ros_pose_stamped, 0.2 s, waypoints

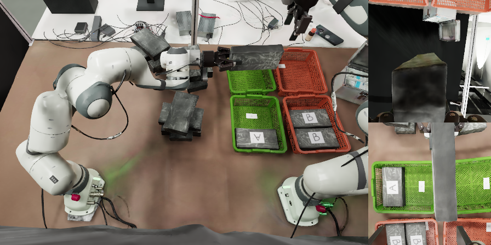R 494 -348 540, -7 1 -100, 100 1 -7, 88. L 523 -199 366, 4 -100 1, 100 4 -8, 50. Camera -171 12 1095, 44 3 -90, 4 -100 -1
right_pose: {position: {x: 0.4943, y: -0.3475, z: 0.5398}, orientation: {x: -0.703, y: -0.711, z: 0.022, w: 0.029}}
right_gripper: {position: 0.0884}
left_pose: {position: {x: 0.5226, y: -0.1993, z: 0.3660}, orientation: {x: 0.464, y: 0.527, z: -0.514, w: 0.493}}
left_gripper: {position: 0.0496}

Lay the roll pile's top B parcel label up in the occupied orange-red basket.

right_pose: {position: {x: 0.4993, y: -0.3473, z: 0.5548}, orientation: {x: -0.702, y: -0.711, z: 0.022, w: 0.026}}
left_pose: {position: {x: 0.5210, y: -0.2093, z: 0.3720}, orientation: {x: 0.485, y: 0.508, z: -0.499, w: 0.508}}
left_gripper: {position: 0.0104}
